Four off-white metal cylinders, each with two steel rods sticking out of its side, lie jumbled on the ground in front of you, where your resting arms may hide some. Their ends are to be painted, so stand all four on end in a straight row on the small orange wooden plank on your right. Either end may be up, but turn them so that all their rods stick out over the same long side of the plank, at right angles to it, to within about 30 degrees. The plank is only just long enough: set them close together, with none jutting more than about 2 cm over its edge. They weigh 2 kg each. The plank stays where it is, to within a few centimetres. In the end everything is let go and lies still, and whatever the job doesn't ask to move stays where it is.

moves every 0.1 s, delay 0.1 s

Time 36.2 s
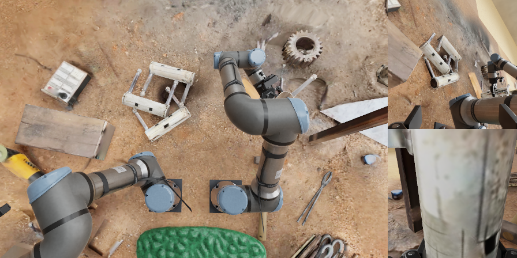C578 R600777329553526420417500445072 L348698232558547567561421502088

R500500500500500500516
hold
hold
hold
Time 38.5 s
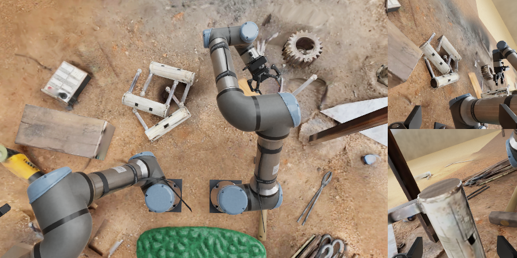C578 R586755347553527420418538458087 L348698232558547567561421502088

R472466517518509473500
R470465517519509473500
R469464516518508475500
R469465516517508476500
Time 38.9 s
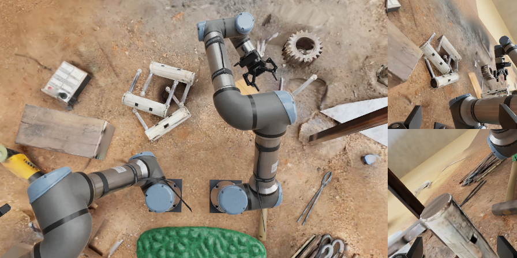C578 R580747351553527420426561472087 L348698232558547567561421502088

R476473512512506482500
R483482508508504488500
R490490504504502493500
R495495502502501497500
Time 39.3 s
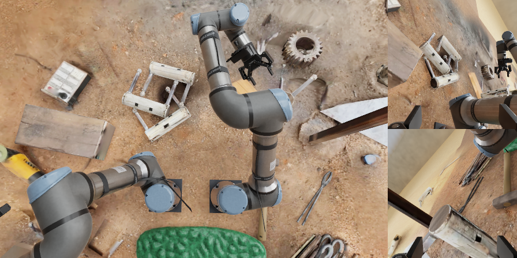C578 R575741353553527420434573481087 L348698232558547567561421502088

R497498501
hold
hold
hold
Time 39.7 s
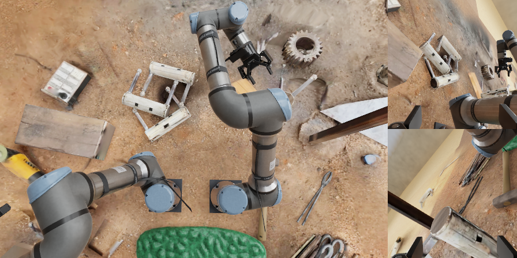C578 R573740354553527420436574482087 L348698232558547567561421502088

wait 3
R500502501501500500500
R497505503503500498500
R492510506507500496500
R485517511512500493500
R477524516517500490500
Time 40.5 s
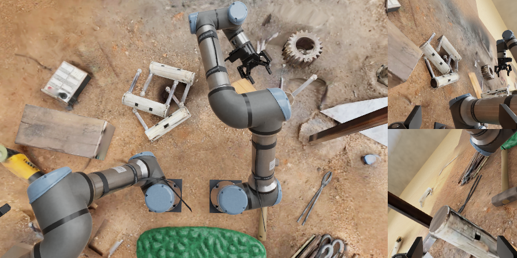C578 R572742355554529421437576485087 L348698232558547567561421502088

R470530520522501488500
R463535525527502486500
R456540529532503485500
R449544533536505484500
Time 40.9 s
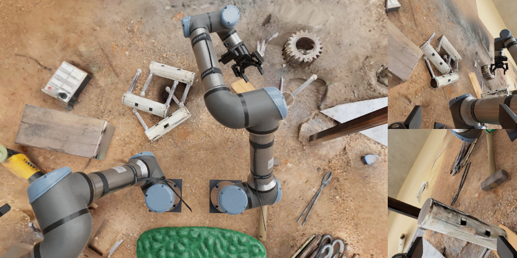C578 R566749359557536426444583498087 L348698232558547567561421502088

R442547536540506484500
R435549538544508484500
R428550540546510485500
R422550541548512486500
